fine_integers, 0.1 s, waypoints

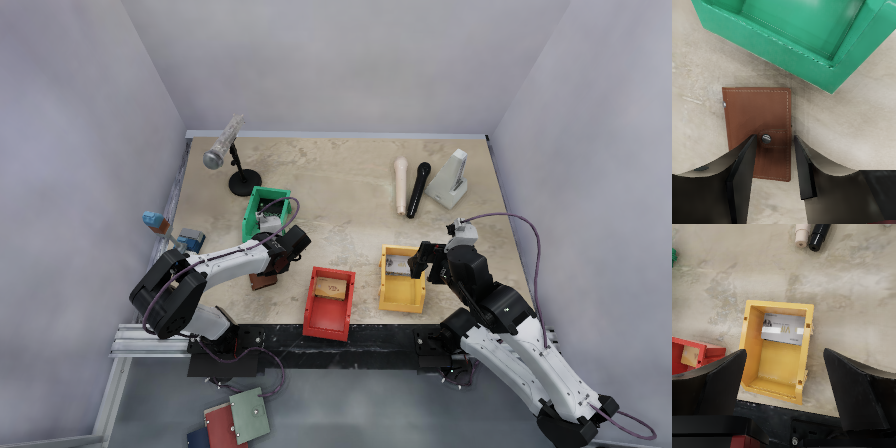R 172 -225 168, 80 20 -57, 7 -97 -24, 86. L 211 212 29, 47 34 -81, 31 -93 -21, 37. Camera -161 20 962, 48 -1 -87, 0 -100 1
17177,-22511,16808,-25759,641,-13059,8600,21093,21178,2933,-27170,-3496,-7775,3682

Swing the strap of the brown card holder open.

17182,-22510,16818,-25756,643,-13064,8600,20331,20801,3346,-26087,-149,-7591,2081
